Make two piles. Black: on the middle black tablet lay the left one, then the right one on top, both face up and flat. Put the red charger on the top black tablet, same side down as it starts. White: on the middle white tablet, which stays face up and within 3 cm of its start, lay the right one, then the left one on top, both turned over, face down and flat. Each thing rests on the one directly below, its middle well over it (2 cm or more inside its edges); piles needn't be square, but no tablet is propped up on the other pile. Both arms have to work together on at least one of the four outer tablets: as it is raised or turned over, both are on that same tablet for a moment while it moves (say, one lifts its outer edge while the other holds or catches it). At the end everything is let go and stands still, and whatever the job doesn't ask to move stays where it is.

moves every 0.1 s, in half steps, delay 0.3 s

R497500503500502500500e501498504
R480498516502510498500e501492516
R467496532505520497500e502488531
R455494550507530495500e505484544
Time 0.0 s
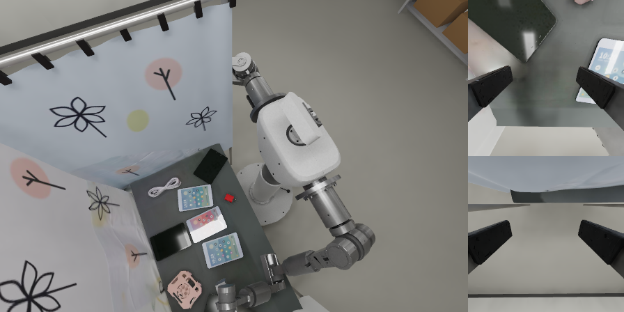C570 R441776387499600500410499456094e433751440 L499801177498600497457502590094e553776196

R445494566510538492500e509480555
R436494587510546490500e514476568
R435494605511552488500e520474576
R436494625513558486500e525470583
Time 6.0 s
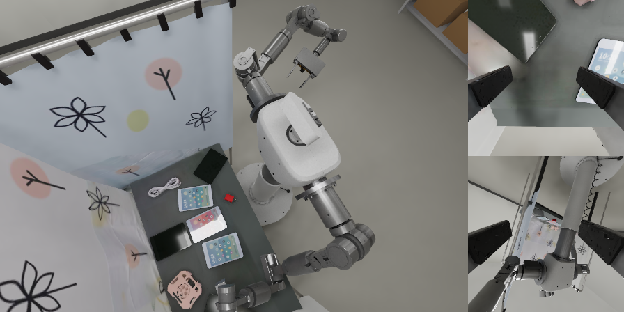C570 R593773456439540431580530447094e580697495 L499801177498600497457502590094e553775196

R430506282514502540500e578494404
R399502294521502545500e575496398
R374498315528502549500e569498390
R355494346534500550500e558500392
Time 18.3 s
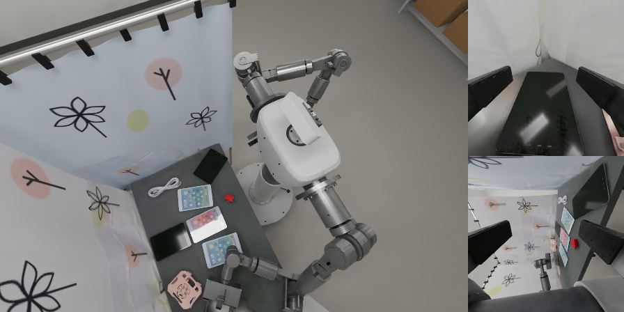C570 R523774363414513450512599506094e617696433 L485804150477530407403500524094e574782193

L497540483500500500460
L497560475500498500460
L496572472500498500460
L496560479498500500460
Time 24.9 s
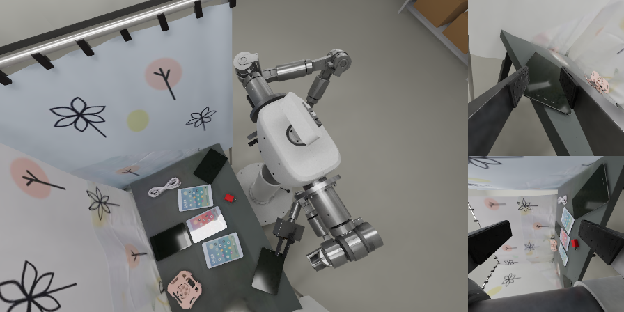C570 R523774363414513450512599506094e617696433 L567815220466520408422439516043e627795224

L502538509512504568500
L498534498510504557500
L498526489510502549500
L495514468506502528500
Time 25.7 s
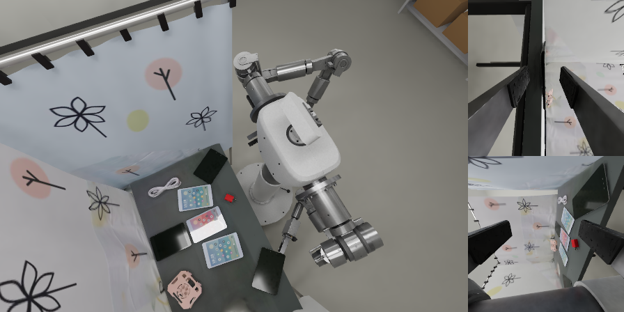C570 R523774363414513450512599506094e617696433 L569826221455500411499400501043e630794228

L499500496
hold
hold
hold
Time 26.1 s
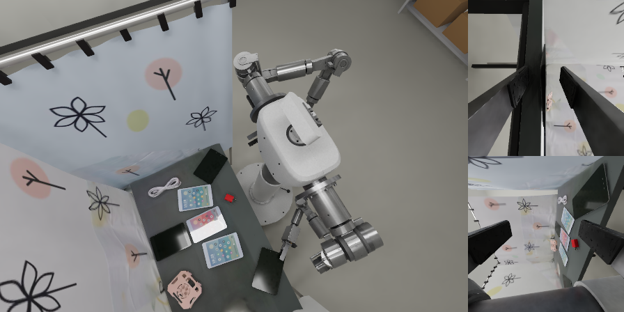C570 R523774363414513450512599506094e617696433 L568826214455499411500400501043e630794222

L500500500500500500460
L500500500500500500460
L500500500500500500476
L500500500500500500495
L500500500500500498495
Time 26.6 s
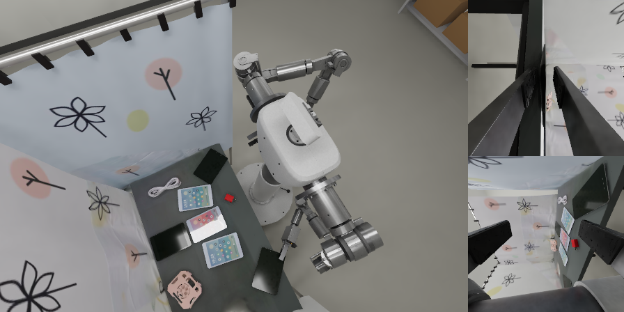C570 R523774363414513450512599506094e617696433 L568826214455499411500400501015e630794222

L500500500500498498495
L502478500500500502495
L503456503498500502495
L499436504498500502495
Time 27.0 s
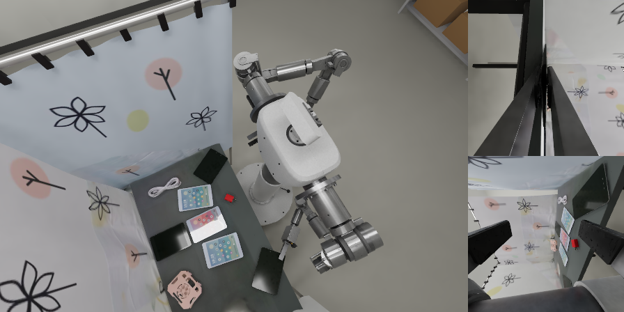C570 R523774363414513450512599506094e617696433 L568827214455500410500400500006e630794222

L495422505497502503495
L466416507500510502495
L437414509502516498495
L410430511503520497495
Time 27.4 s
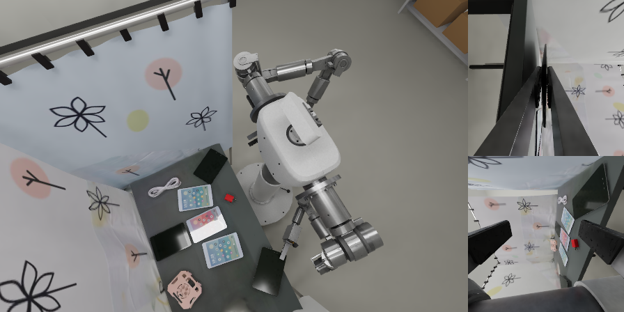C570 R523774363414513450512599506094e617696433 L568816215455498411499400502006e630793219

L395454512503522497495
L382478516505522497495
L376496516503522497495e412506473
L374502516503522495495e404502471
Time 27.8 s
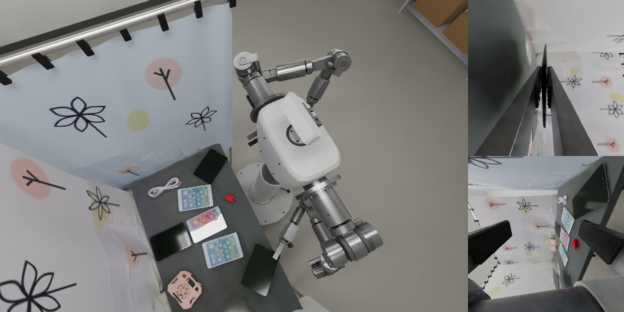C570 R523774363414513450512599506094e617696433 L553801218444500417497400502006e625793213

L372502515503520495495
L371502517503520497495
L371500517503522497495
L371500517503522495495
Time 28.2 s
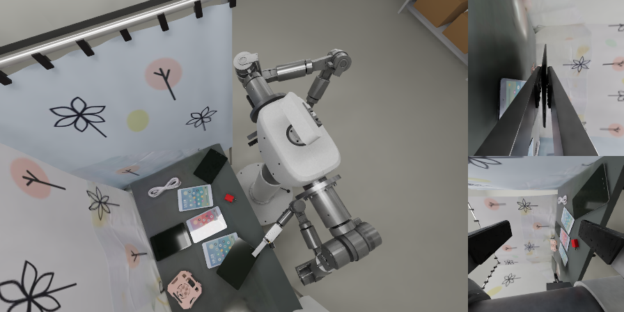C570 R523774363414513450512599506094e617696433 L527800221431505428492400501006e608793207

L370500515503522495495e409474466
L371500517505522497495e409470466
L371500517505522497495
L370500517503522495495
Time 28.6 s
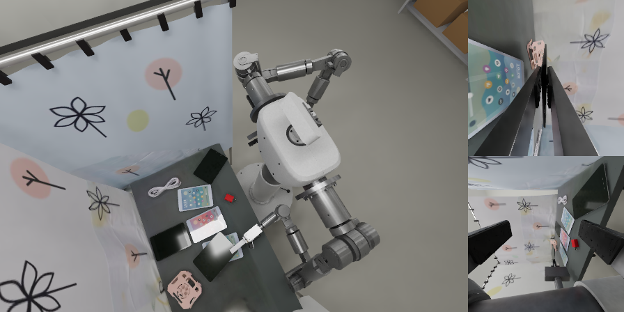C570 R523774363414513450512599506094e617696433 L499801225421510440488401500006e592790202

L373500518503522495495
L375498518510520492495
L378498517517520487495
L390494515519518488495
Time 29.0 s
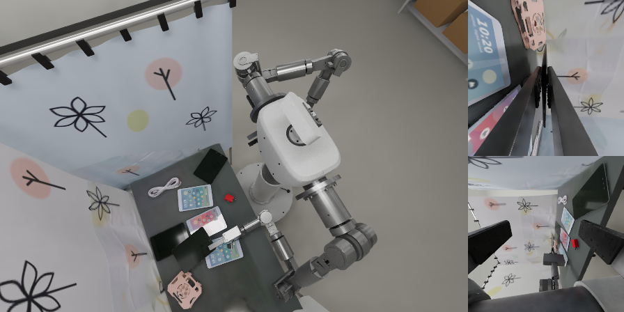C570 R523774363414513450512599506094e617696433 L471803228412515454483401500006e575783195

L407494513519514488495
L441508508514508491495
L463514502509504496495
L477524501
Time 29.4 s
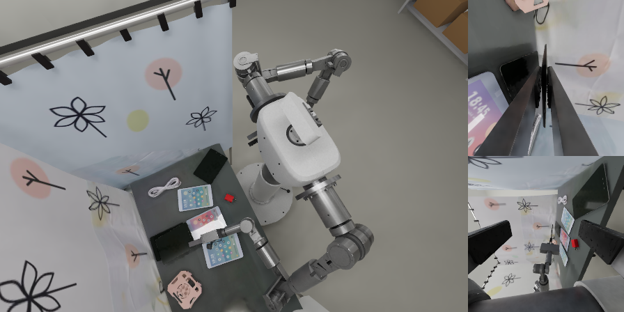C570 R523774363414513450512599506094e617696433 L447803232409528469474404491006e561775191

L486530499
L488530497
L490530498
L494514501
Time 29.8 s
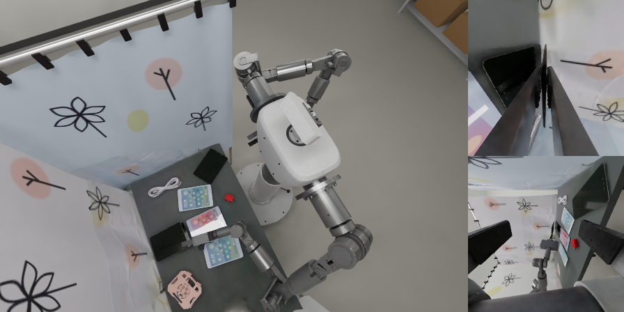C570 R523774363414513450512599506094e617696433 L439807232409532473470405487006e557772190

L500502502
hold
hold
L500500502500502498540
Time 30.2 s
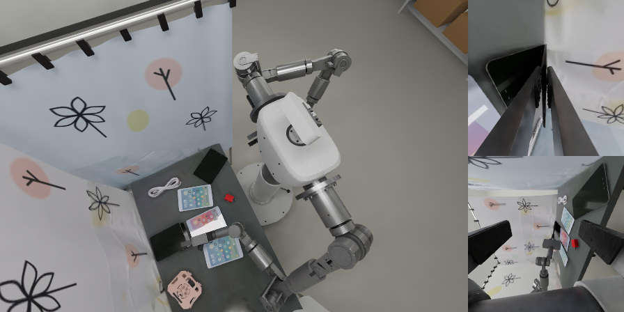C570 R523774363414513450512599506094e617696433 L437811231409532473471405486006e558773192

L500500502501502496540
L498502502502500492540
L496502499501500488540
L496502499501502486537
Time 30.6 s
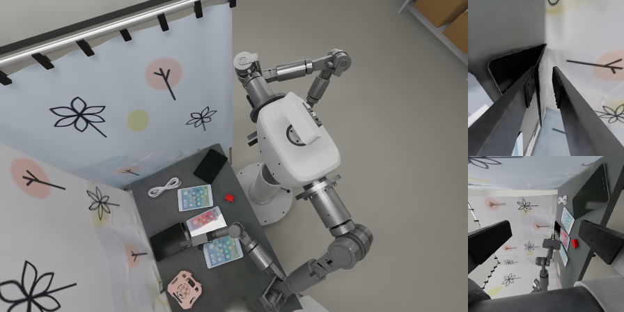C570 R523774363414513450512599506094e617696433 L438812232409533474470406486033e557773191

L498504502501502486515
L496504499499500485500
L498504502501502486500
L498502502503502488500
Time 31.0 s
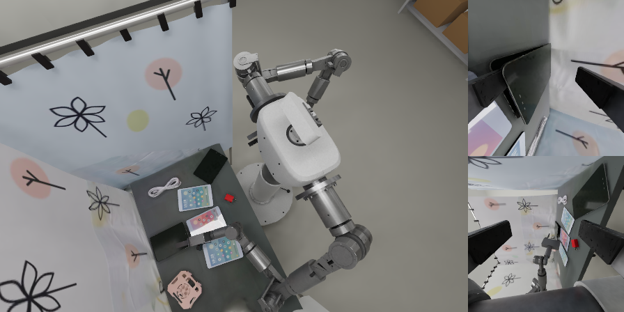C570 R523774363414513450512599506094e617696433 L437813232412541475462409486093e554770190

L498502500500500490500
L519498508499500494500
L540494513
L554482516
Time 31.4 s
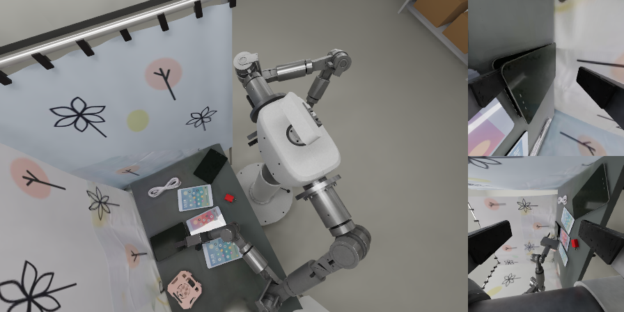C570 R523774363414513450512599506094e617696433 L437813232416548475454412486094e551767189

L562474517
L544450514
L527432508
L515442505
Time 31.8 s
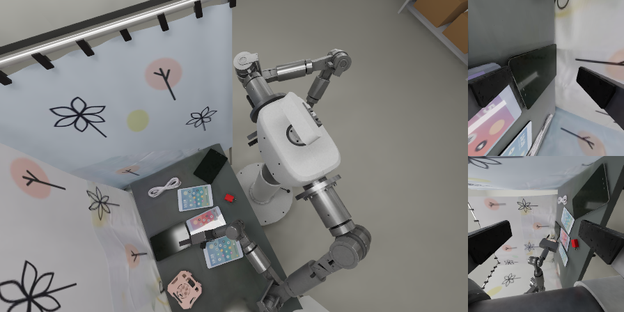C570 R523774363414513450512599506094e617696433 L445810235417549475453413486094e552767188

L510462502
L506480501
L502496502e493488492
hold
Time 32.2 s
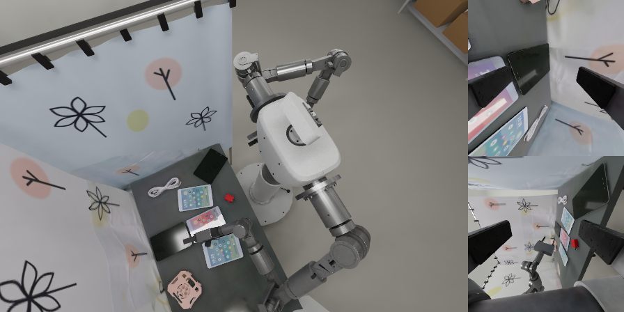C570 R523774363414513450512599506094e617696433 L451798237416549475453413486094e551765187

hold
hold
hold
hold
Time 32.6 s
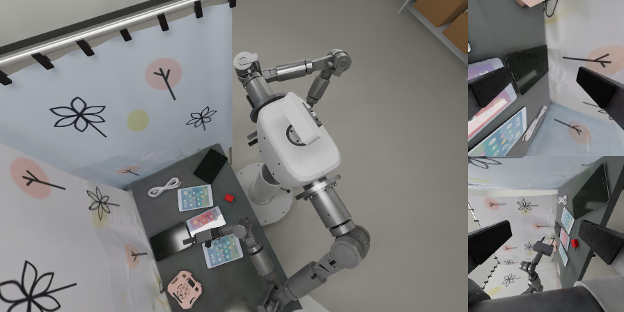C570 R523774363414513450512599506094e617696433 L451796236416549475453413486094e550763186

hold
hold
L510500521494510501500
L516502538485518501500
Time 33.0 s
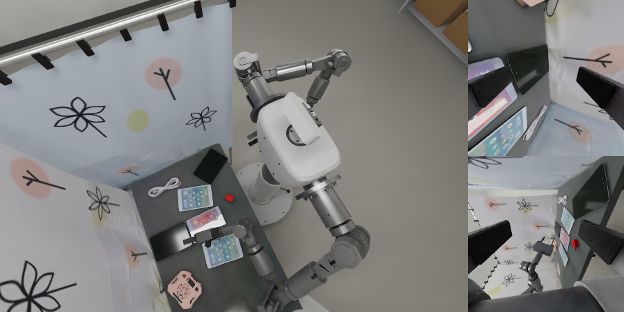C570 R523774363414513450512599506094e617696433 L451797236417549475453413486094e550763186

L525502565475528503500
L533502587467536503500
L539506603461544502500e467484520
L543506614458548503500e458480524
L540502617456548505500
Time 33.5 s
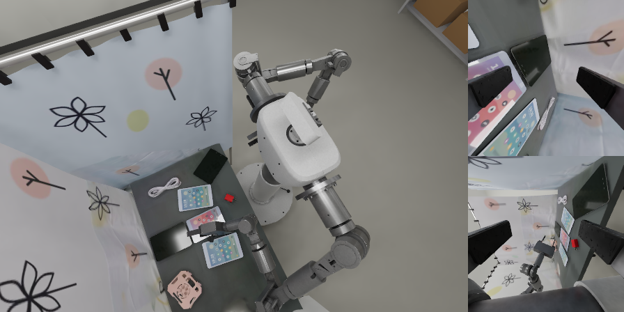C570 R523774363414513450512599506094e617696433 L455798246413546482452412507094e548762187

L542504617456548505500
L538504619458550507500
L532506617457550511500
L525506620456548515500
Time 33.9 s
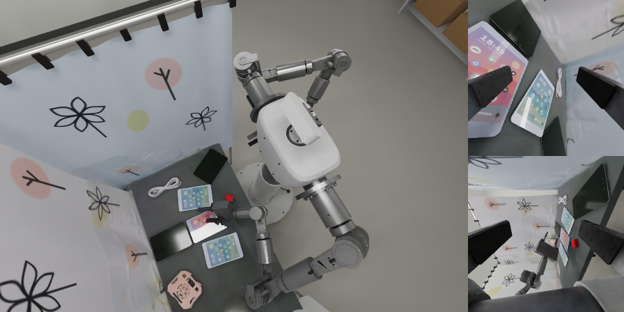C570 R523774363414513450512599506094e617696433 L465799271409541500465421551094e540759193

L521506623455550517500
L512508625457550519500e449468565
L505510622459548522500
L502510625458548524500
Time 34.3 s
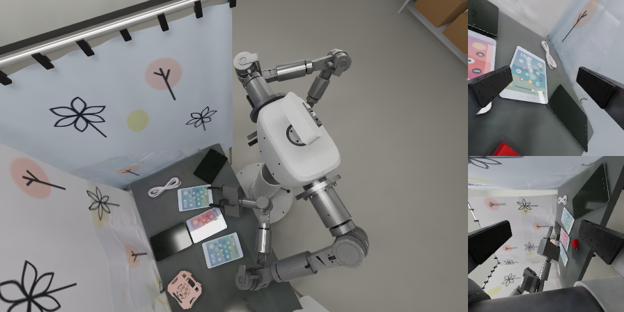C570 R523774363414513450512599506094e617696433 L471800296410537522497443582094e530755204

L498510622460548526500e476484556
L498508604466542523500e490498537
L501510588471536518500
L499506561479524512500
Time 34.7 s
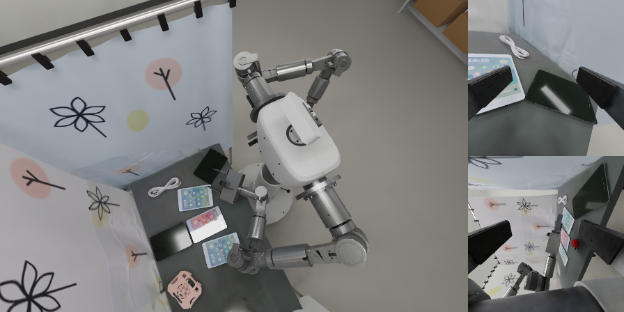C570 R523774363414513450512599506094e617696433 L472803323416532543537475590094e521748218

L497502540486516507500e507514508
L498500520495508505500e516526491
L499502504
hold
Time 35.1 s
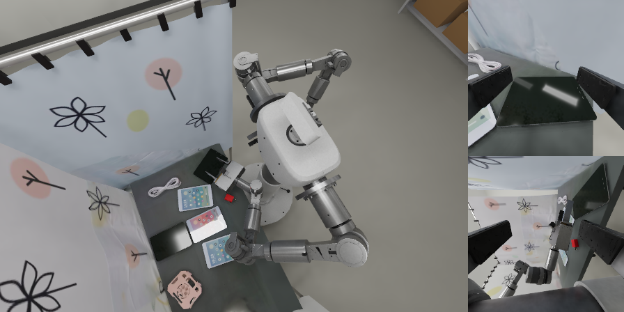C570 R523774363414513450512599506094e617696433 L472804340424532556559498581094e518745225

hold
hold
hold
L493518505500500500460
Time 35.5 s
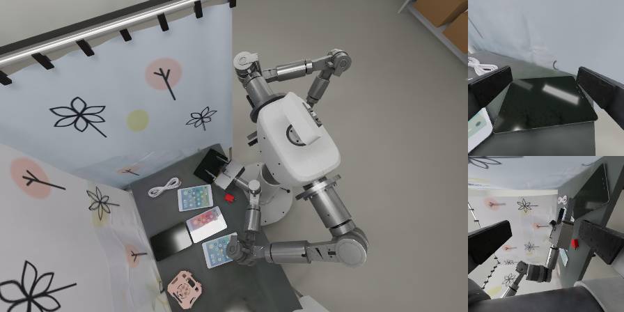C570 R523774363414513450512599506094e617696433 L472805341425532557561500580094e519748224

L486538509498500500460
L478556516498500500460e537558508
L473568521500500500460e549574511
L479564514502500498460
L485550511500500500473
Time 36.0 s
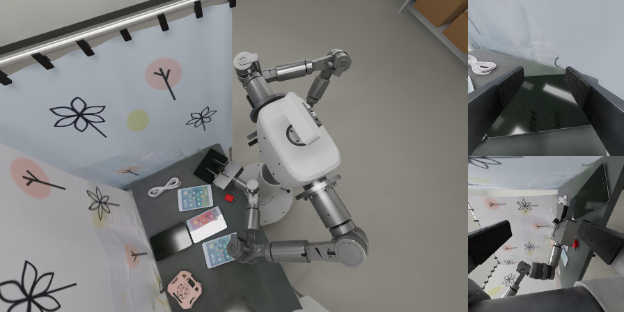C570 R523774363414513450512599506094e617696433 L469810342424532557561501580051e521751226

L492532507500500500493
L502520502e534536495
L509514498e536538485
L515512495500502498500
